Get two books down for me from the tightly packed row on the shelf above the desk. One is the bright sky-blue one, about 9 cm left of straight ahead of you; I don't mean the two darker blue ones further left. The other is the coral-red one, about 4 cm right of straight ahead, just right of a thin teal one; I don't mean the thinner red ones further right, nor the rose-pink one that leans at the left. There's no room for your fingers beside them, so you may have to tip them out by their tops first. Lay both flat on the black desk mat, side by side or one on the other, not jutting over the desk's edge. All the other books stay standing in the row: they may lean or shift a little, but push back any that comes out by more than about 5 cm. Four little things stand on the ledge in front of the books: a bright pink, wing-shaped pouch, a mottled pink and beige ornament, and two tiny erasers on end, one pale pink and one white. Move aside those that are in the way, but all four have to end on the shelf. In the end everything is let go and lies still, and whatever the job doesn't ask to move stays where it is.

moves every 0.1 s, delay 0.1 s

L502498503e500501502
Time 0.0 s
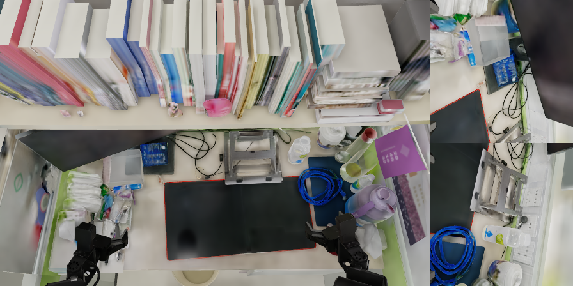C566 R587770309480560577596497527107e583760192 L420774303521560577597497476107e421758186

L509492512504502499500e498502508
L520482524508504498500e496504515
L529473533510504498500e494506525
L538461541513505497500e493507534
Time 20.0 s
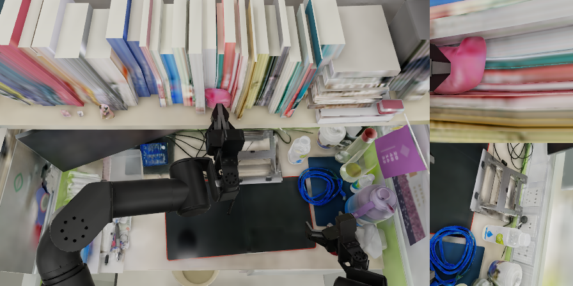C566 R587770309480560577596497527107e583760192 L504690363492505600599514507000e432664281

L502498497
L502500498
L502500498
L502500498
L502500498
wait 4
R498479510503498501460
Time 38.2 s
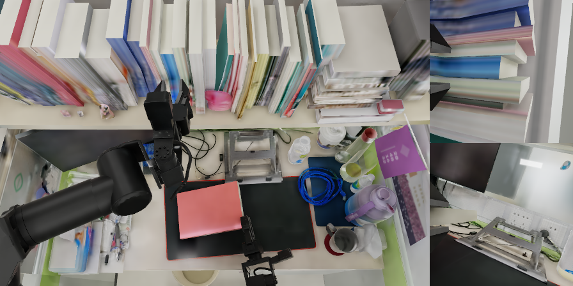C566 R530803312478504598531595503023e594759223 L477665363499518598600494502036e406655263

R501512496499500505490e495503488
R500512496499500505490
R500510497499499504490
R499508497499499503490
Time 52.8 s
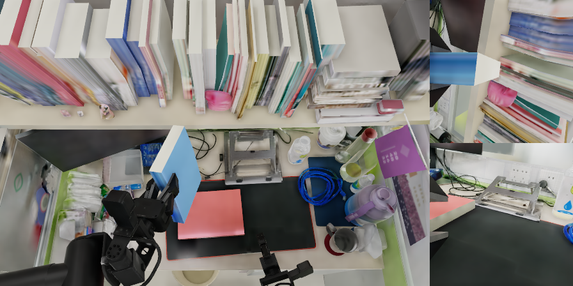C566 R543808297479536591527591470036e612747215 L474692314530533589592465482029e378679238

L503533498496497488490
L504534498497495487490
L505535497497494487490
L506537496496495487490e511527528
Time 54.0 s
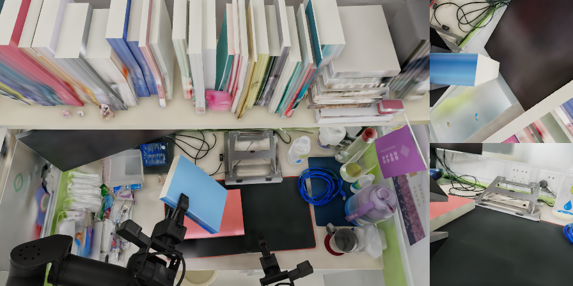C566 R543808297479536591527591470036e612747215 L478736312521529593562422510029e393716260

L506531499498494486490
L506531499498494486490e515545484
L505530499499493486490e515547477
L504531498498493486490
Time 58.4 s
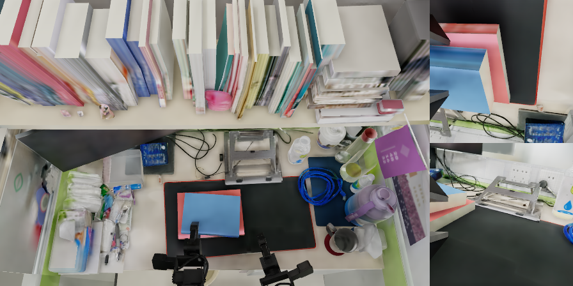C566 R543808297479536591527591470036e612747215 L486810303506561579494421561053e419763220

L474466491501516500500
L478475497502511500500e456477494
L493491499e488493494
L500502497
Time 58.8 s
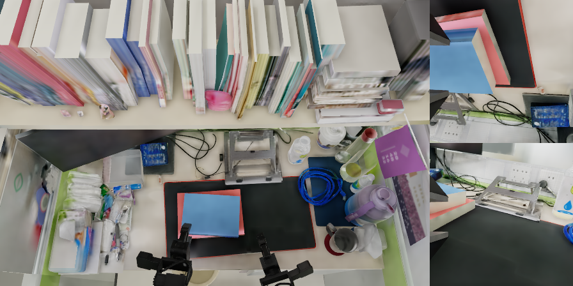C566 R543808297479536591527591470036e612747215 L480801300517559578502420560053e407757218

hold
hold
L500502498
hold
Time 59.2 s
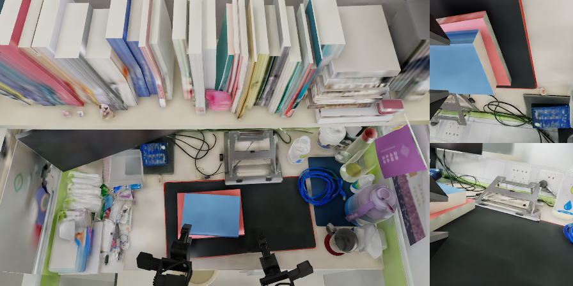C566 R543808297479536591527591470036e612747215 L479801300517559579502420560053e407757217

hold
hold
hold
hold
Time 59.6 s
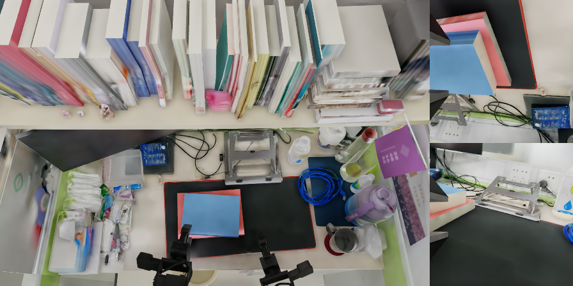C566 R543808297479536591527591470036e612747215 L479801300517559579502420560053e407757217

hold
hold
hold
hold
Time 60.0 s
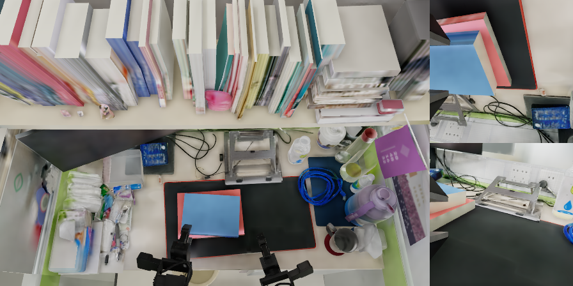C566 R543808297479536591527591470036e612747215 L480801300517559578502420560053e407757217

done
